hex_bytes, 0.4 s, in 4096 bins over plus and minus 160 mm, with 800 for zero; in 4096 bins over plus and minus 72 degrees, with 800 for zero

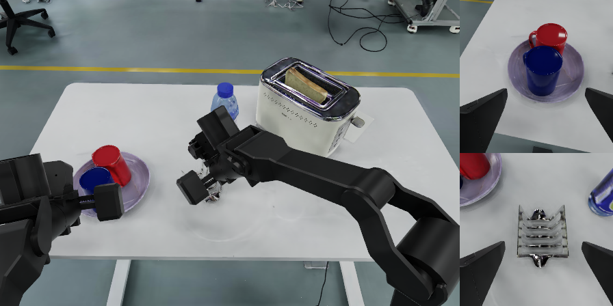R -37 565 388, -37 83 42, 75 -1 66, 86. L -284 515 289, -12 72 69, 98 0 17, 86. Camera 669, 1 78 62, 100 -2 0

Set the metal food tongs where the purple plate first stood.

80B806684800800800008800800800800800800000
